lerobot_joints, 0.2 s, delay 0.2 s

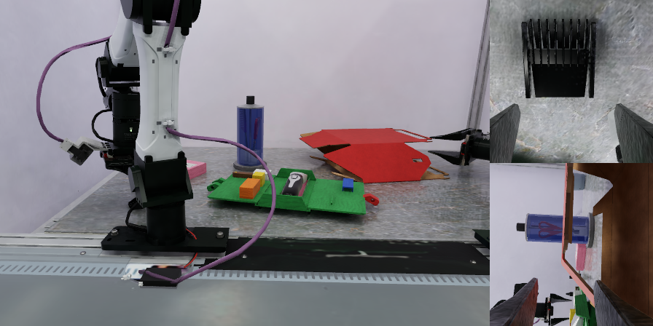R joints -25 138 63 75 -71 89, 464 -329 81, 69 73 0, 1 0 -100, 36. L joints 33 79 44 -54 -3 -86, 187 396 45, -2 6 -100, 88 48 1, 61. Camera -551 157 300, 96 4 -26, 4 -100 0
{"right_j1.pos": -25.2, "right_j2.pos": 138.2, "right_j3.pos": 62.5, "right_j4.pos": 75.3, "right_j5.pos": -71.1, "right_j6.pos": 88.8, "right_grip.pos": 41, "left_j1.pos": 32.8, "left_j2.pos": 79.0, "left_j3.pos": 43.9, "left_j4.pos": -53.8, "left_j5.pos": -3.3, "left_j6.pos": -85.7, "left_grip.pos": 71}

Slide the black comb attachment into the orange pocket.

{"right_j1.pos": -25.2, "right_j2.pos": 138.2, "right_j3.pos": 62.5, "right_j4.pos": 75.3, "right_j5.pos": -71.1, "right_j6.pos": 88.8, "right_grip.pos": 42, "left_j1.pos": 33.7, "left_j2.pos": 80.1, "left_j3.pos": 39.5, "left_j4.pos": -48.1, "left_j5.pos": -3.0, "left_j6.pos": -84.7, "left_grip.pos": 71}
